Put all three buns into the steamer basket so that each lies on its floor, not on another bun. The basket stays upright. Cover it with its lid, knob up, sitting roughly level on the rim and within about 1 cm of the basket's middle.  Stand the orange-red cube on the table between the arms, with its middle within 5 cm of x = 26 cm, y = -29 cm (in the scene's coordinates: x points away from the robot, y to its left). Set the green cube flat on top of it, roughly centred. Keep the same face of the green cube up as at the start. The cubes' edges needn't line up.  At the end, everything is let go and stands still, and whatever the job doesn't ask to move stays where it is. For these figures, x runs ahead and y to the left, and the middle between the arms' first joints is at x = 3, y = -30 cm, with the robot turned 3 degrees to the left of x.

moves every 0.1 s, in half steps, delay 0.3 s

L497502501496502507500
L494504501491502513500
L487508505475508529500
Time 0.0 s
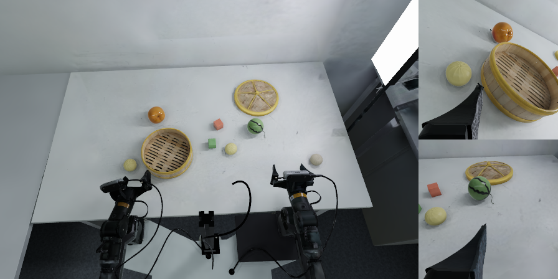C563 R569730338497537593600501503100 L425731330508540591591459510100

L481510511463514545500
L474512521454522554500
L471514529449530557500
L473518530449536547500
L475514529462532532500
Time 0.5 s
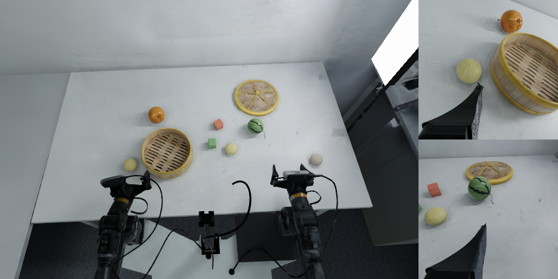C563 R569730338497537593600501503100 L422733331502557582597480511100

L475518536458540527500
L468524548454554522487
L456532557448562520488
L448538559453566509493
L446542558460566499500
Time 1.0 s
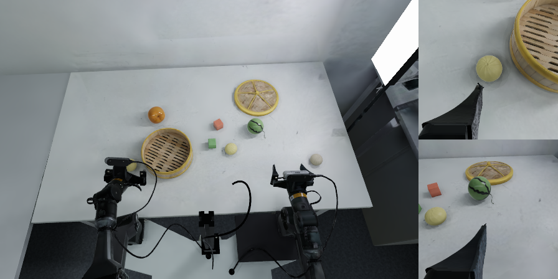C563 R569730338497537593600501503100 L414738339501584555598509483091

L458534541473552494500
L472528527481540492500
L489514512490522493500
L499508504494510494500
L504502501497504493500
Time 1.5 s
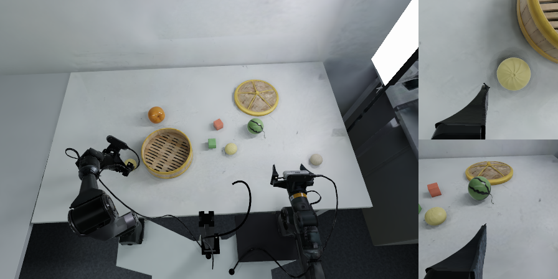C563 R569730338497537593600501503100 L404744348514594531586504449088

L506502502
L506502502
L506502502
L503500502
hold
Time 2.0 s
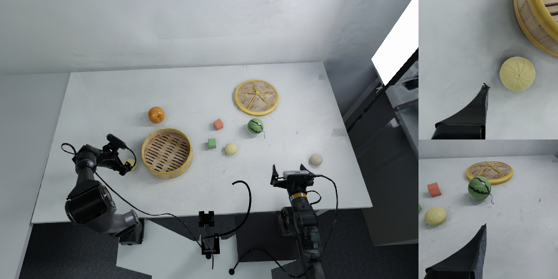C563 R569730338497537593600501503100 L404745349518594528583501445088

hold
hold
hold
L503516502
L506530506
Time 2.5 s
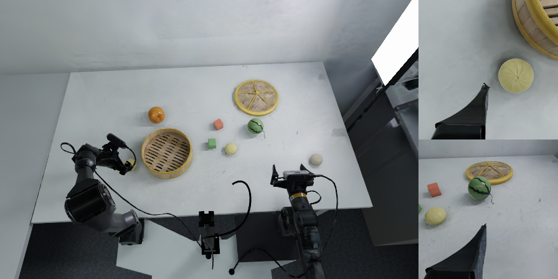C563 R569730338497537593600501503100 L404745349519594528583500445088

L509556511502498501500
L512578515501496503500
L510576514
L508564513
L504544508502502504500
L504534505
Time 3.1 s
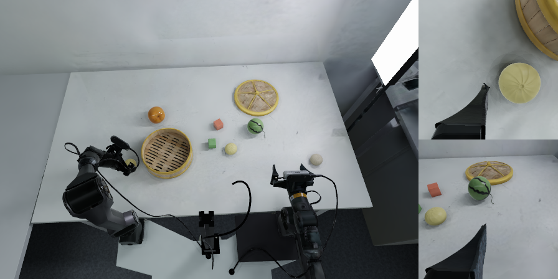C563 R569730338497537593600501503100 L406757351520594527584498446088

L504520501
L504512498
L502508497
L502506494
L502506494
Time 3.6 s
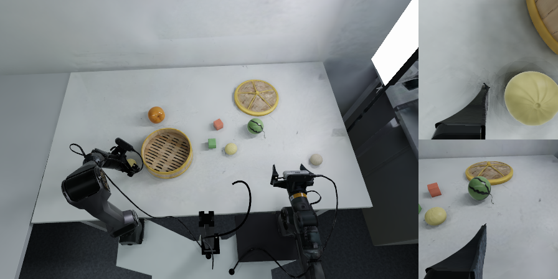C563 R569730338497537593600501503100 L406761353519594528584499445088

L501506496
L501504498500500500460
L500502500500500500460
L500502500500500500460
L500500500500500500460
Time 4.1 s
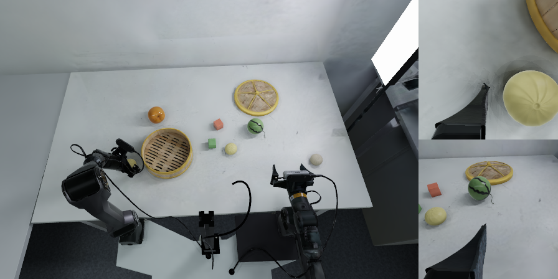C563 R569730338497537593600501503100 L406762352519594528584500445064

L500500500500500500460
L501500498498500499460
L500484500498500499460
L500468500
L503422502
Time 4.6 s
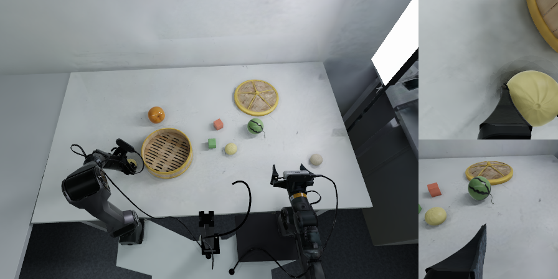C563 R569730338497537593600501503100 L406762352519594528584500445047

L506380506502498501490
L534368525502494501490
L560378536500492500490
L591414552500482500490
L607442563500474500490
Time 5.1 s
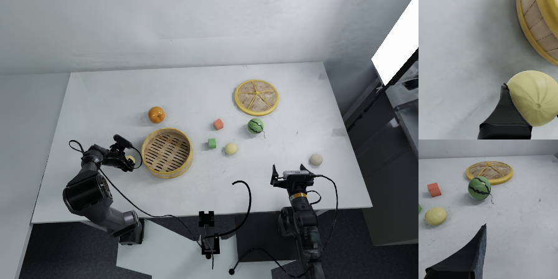C563 R569730338497537593600501503100 L410746355518594528584500446047

L612470571503468499490
L607484577504462501490
L604502582504462501490
L604512585507464500490
L580510571507476500490
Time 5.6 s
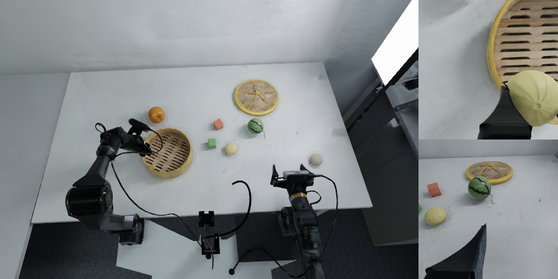C563 R569730338497537593600501503100 L431739364515595527590498457047

L557506555507484500490
L529494536507492500490
L512488525508496498490
L501484520508498498490
L499482519507498500490
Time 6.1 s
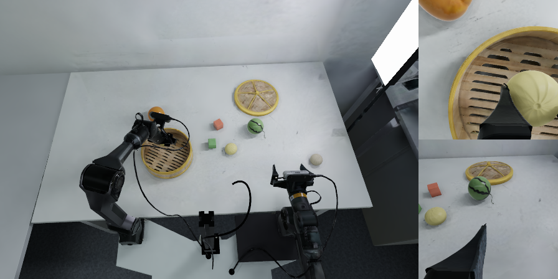C563 R569730338497537593600501503100 L447745375510595528596499472047

L500484517507498500490
L499484516507498500490
L499486512507498500490
L499490509
L500492507
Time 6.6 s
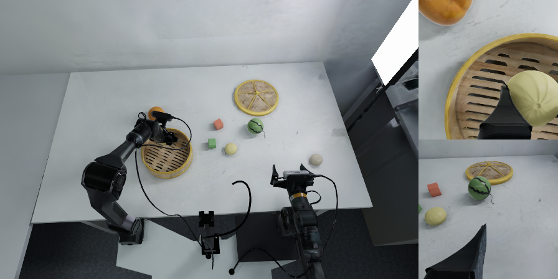C563 R569730338497537593600501503100 L447744376509595530596499472047

L502492504
L502494501
L500496500
hold
hold
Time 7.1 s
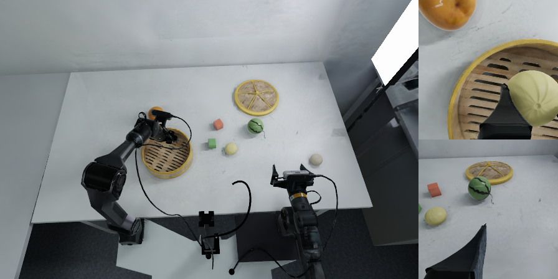C563 R569730338497537593600501503100 L447743377509594531596500473047

hold
hold
hold
hold
L499514497
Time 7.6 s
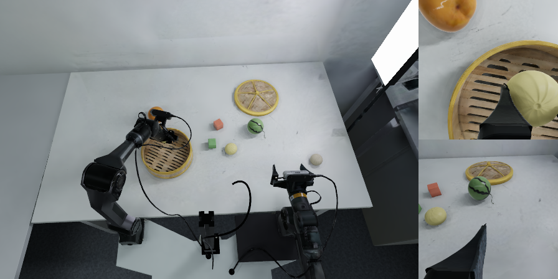C563 R569730338497537593600501503100 L447743377509594532596500473047

L499526497
L498546496
L498564496
L497568493
L497562493494500501490
L497548493
L499538494
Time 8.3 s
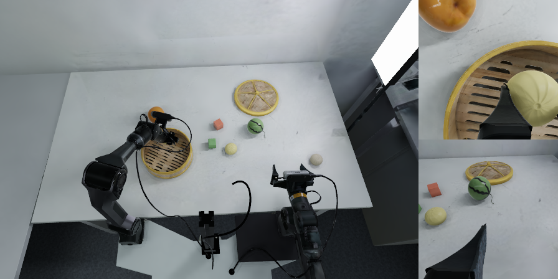C563 R569730338497537593600501503100 L447749378510593534596500473047

L497528493
L497522493
L497518491494502501490
L497518491494502501490
L497518491494500501490
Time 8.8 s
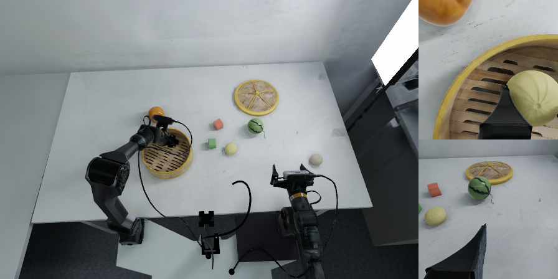C563 R569730338497537593600501503100 L447753378509593534596500473047

L497518491494500501490
L497516493494500501529
L498510496496500499529
L498506499498500499524
L498502499500500500506
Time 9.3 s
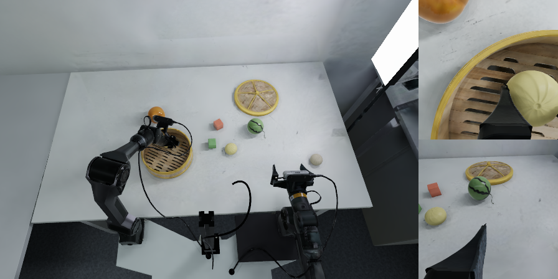C563 R569730338497537593600501503100 L447755377509594533596500472051

hold
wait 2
R508502503493506500500 L498486499
R517504504486510500500 L498470499
R538506516469522499500 L490434491500498500500
R556504528457532500500 L481400485502496501500
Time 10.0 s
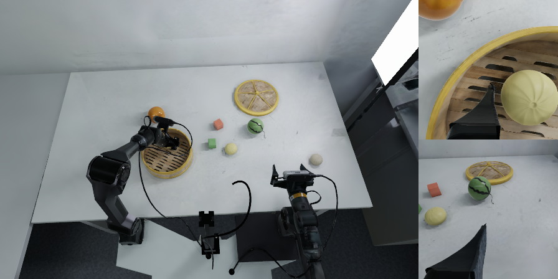C563 R569731338498538592600500502100 L447755377510594532596500472075

R578508545447540503500 L446400459506486499500
R592512557445544506500 L414418435508478498500
R609522567443544512485 L388444412511468498500
R622532570442546519485 L380464399511462498500
R626542561447542522492 L377470396513456499500
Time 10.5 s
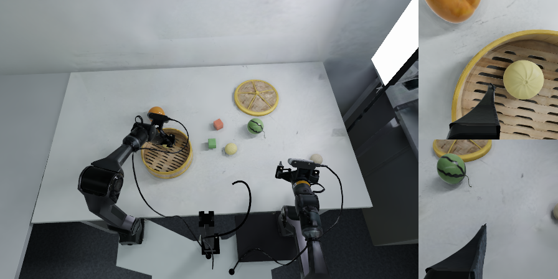C563 R581735343516567572598499480100 L440741372508593536597500478075

R626550546449540526500 L380470399517454500500
R597544524461530522500 L380468402518446502500
R567532511473520515500 L380470402518442502500
R535518502484510509500 L386472404513440502500
R516508498492504504500 L391474405511438502500
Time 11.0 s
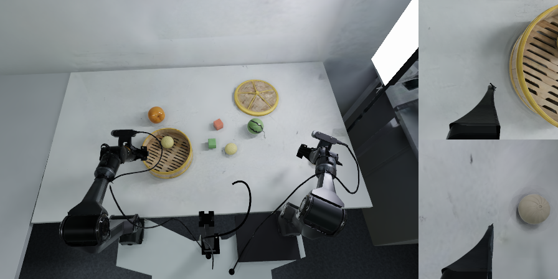C563 R605743355520591536588500452085 L413734351495589545600500510075

R506502499 L423482429506452502500
L448486448503466499500
R504500501 L477492473501482498500
R504498501 L494496484500494500500
L502496494
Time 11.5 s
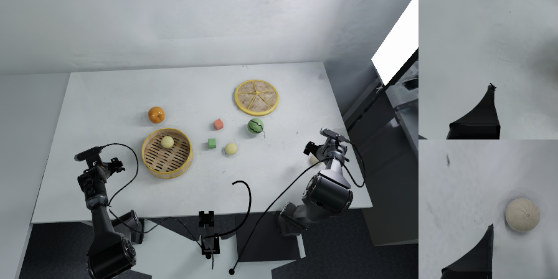C563 R608746355518594529585500448085 L392729335474585546588500548075

L505498496
L505498496
L505498496
L503498495
hold
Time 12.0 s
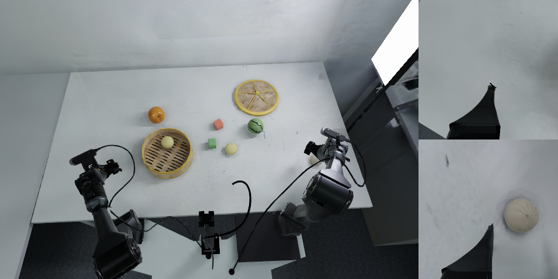C563 R609746355518594529585500448085 L391729334473585546586500551075

hold
hold
hold
hold
R503514502
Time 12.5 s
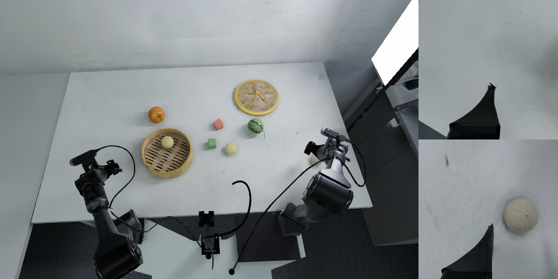C563 R609746355518594529585500448085 L391729333473585545586500551075

R506530506
R509554511
R512572515
R510570514
R508560513
R506542509
R504530505
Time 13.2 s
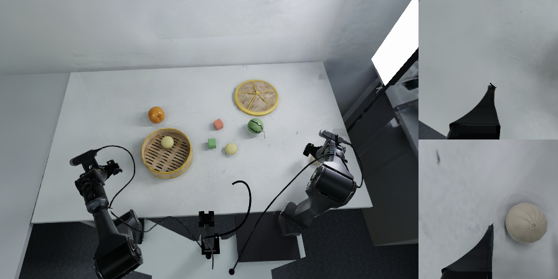C563 R611756357517595528586500448085 L391729333473585545586500550075

R502518501
R500510500
R499506497
R498504496
R498504496
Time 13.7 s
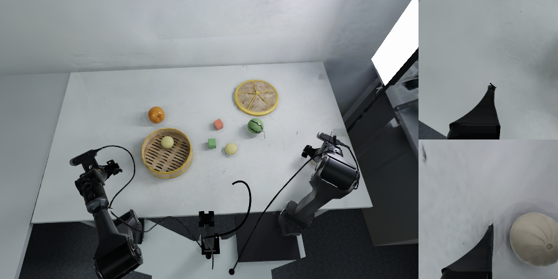C563 R612761359517594528586500448085 L391729333473585545586500550075

R497504498
R497504498503502499460
R498502499503502499460
R500502500500502500460
R500498500500502500460
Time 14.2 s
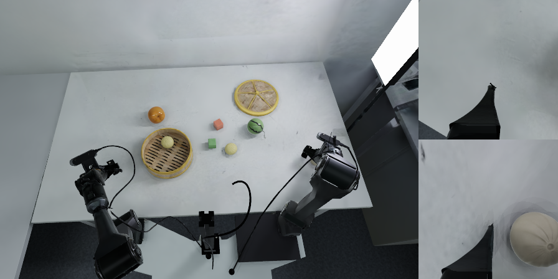C563 R612762359518594529586500448070 L391729333473585546586500550075

R500498500500500500460
R499500502500500500460
R499498502500498500460
R494484501
R490468500500496500490
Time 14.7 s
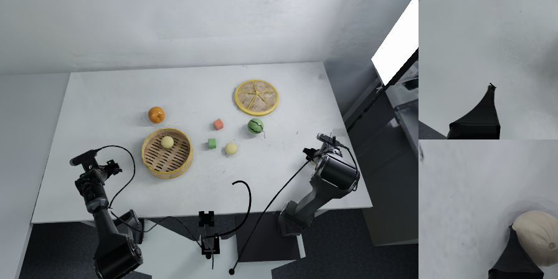C563 R612762358518594529585500447042 L391729333473585546586500550075

R454446500500484500490
R422430505501472498490
R385432507501458498490
R362442501498450499490
R349458495497442501490
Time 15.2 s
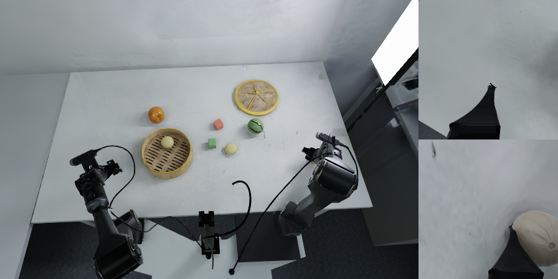C563 R606755359516594531588501453042 L391729333473585546586500550075

R346466492497438501490
R346470492498436499490
R343472493498434499490
R345474494498434499490
R346470500500436500490
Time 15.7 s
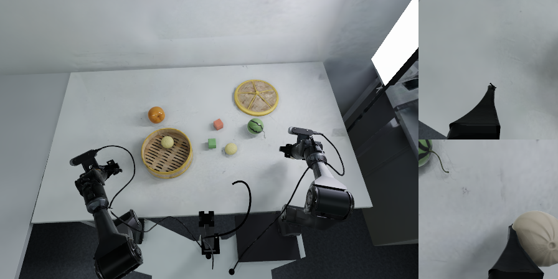C563 R572745359501594534600500497042 L391729333473585546586500550075

R345470504503438499490
R344474503503440499490
R343478500500446500490
R343478500500448500490
R343480500500454500490
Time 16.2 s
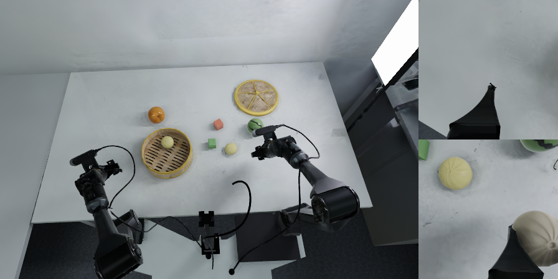C563 R543741359487594532593500538042 L391729333473585546586500550075

R343482500501456498490
R341484499501460498490
R343484500500464500490
R343486500502468501490
R343488500502470501490
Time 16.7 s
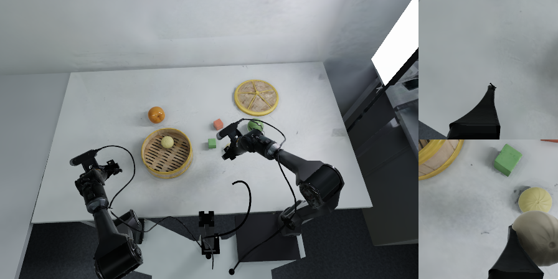C563 R510738359477594525574500567042 L391729333473585546586500550075

R342490497500472500490
R342492497500474500490
R351500496500478500490
R361506495500482500490
R400514495500488500490
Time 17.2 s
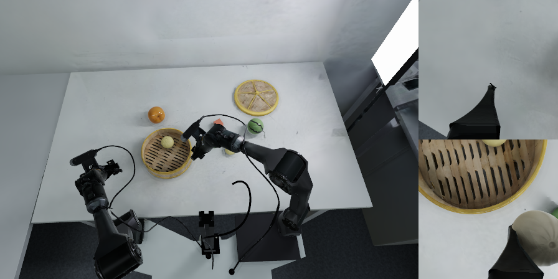C563 R474738360472594520558500582042 L391729333473585546586500550075

R436520495500492500490
R471512497
R486500500
R494490501
R494488501
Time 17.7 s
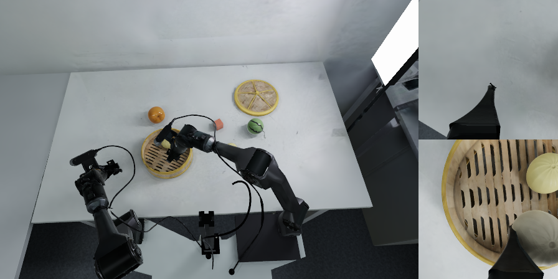C563 R457743359471594517551500586042 L391729333473585546586500550075

R497488501
R497488501
R497490501
R497492501
R498494499
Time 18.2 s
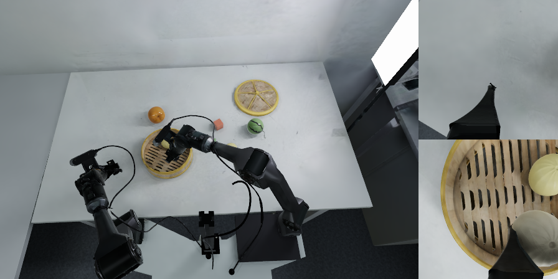C563 R457743359471594517551500586042 L391729333473585546586500550075

R498496499
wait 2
R500510500
R499524502
R499544502
R499562502
R499566502
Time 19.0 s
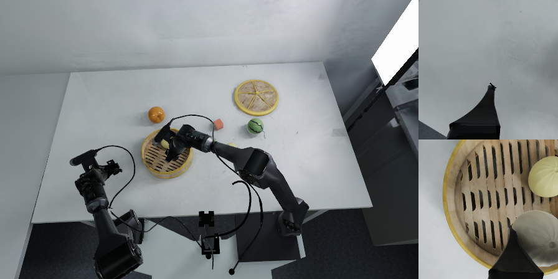C563 R457742359470594517551500586042 L391729333473585546586500550075

R499562502
R499548502
R499536502
R502524501
R502518501
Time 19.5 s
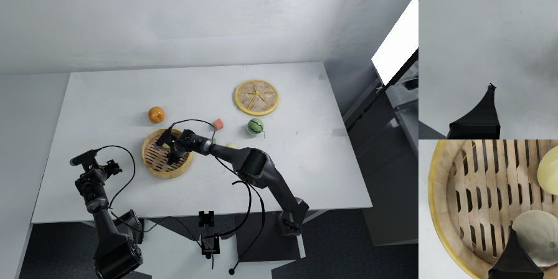C563 R457752359470594517551500586042 L391729333473585546586500550075

R502516501
R502514501
R502514501
R502514501
R502512501501500498532
R502510501501500498532
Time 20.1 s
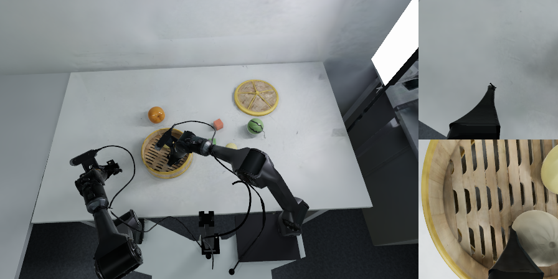C563 R456753360470594517551500586042 L391729333473585546586500550075

R502506501500500500526
R501504498500500500506
R501504498
hold
hold
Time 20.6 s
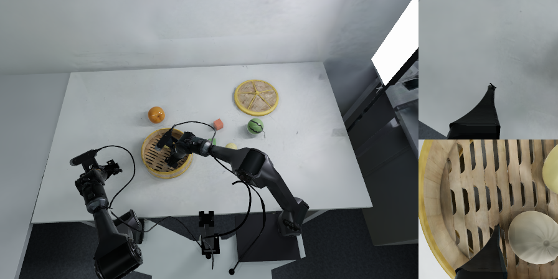C563 R457754360470594518551500586072 L391729333473585546586500550075

hold
R501484498
R501468498
R507428497
R510386500
R540386505501506503516
R571408509501510503516
R613458516501518503508
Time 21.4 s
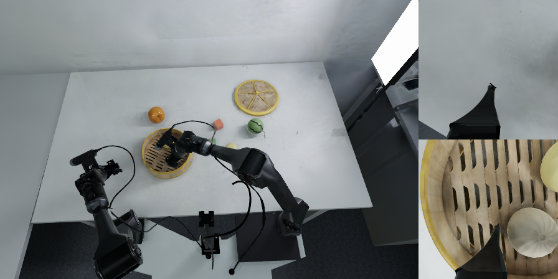C563 R457748359471594517551500586072 L391729333473585546586500550075

R644498522502524501500
R656520526502528504500
R656524530506530506500
R655522532507534507500
R653520531507536507500
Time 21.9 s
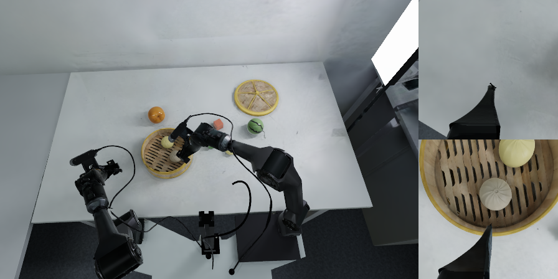C563 R479739361472594521560500580088 L391729333473585546586500550075

R646520531506536506500
R640518529506536506500
R605512523507528504500
R574506516505520503500
R537498510503510502500
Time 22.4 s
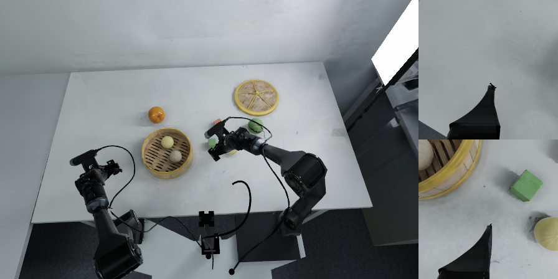C563 R511745366476592530578500563088 L391729333473585546586500550075

R517496507503506502500
R507494504
R504494505
R504494505
R504494505
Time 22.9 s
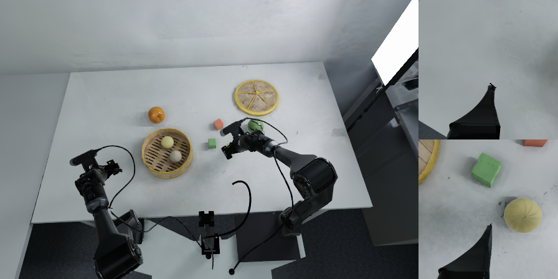C563 R519746367478592533583500556088 L391729333473585546586500550075

R502496504
hold
hold
hold
hold
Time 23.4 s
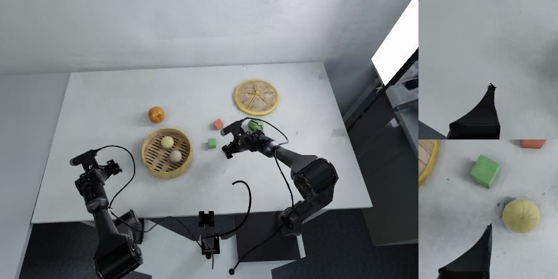C563 R520746368478591534583500555088 L391729333473585546586500550075

R498514503
R497530508
R493556514
R490578518
R490574518
R492564516
R493546510
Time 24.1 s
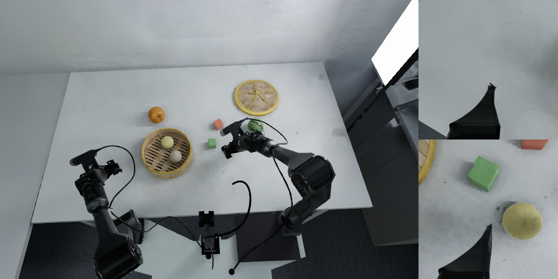C563 R519753370477591535583500555088 L391729333473585546586500550075

R496534507
R499522502
R500514500
R501510498
R499510497
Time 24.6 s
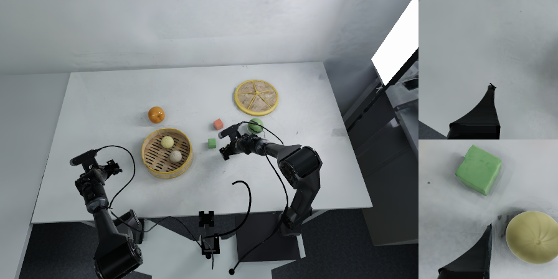C563 R517760372477591535584500555088 L391729333473585546586500550075

R499510497
R499510497
R499508497498500499460
R499504497498500499460
R500502500500500500460
R500502500500500500460
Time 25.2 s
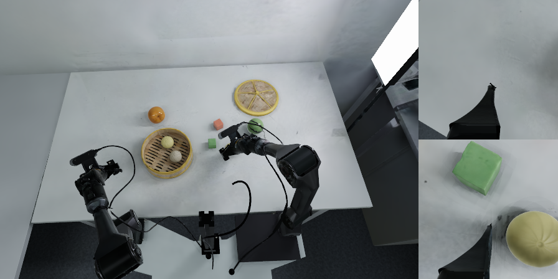C563 R518761372478591534584500555063 L391729333473585546586500550075

R498500499500500500460
R500500500500500500460
R497486498500498500460
R494470498
R471438493500492500490
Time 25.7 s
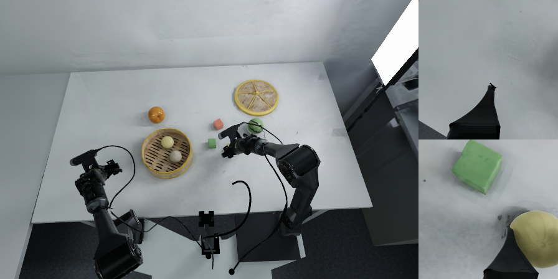C563 R518762372478591534584500555046 L391729333473585546586500550075

R448408491502486501490
R409396489502478504490
R384400482504472505490
R367414475504468505490
R359426473504468505490
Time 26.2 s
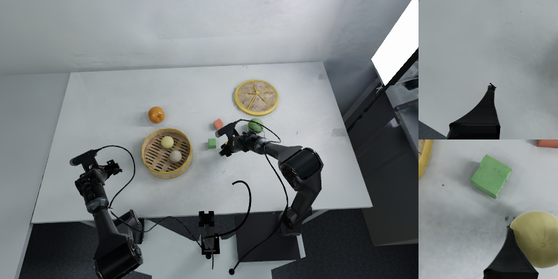C563 R511752371476591533580500560046 L391729333473585546586500550075

R355444472502468504490
R353454471502470504490
R352466470502472504490
R350474469502474504490
R349488470502476504490
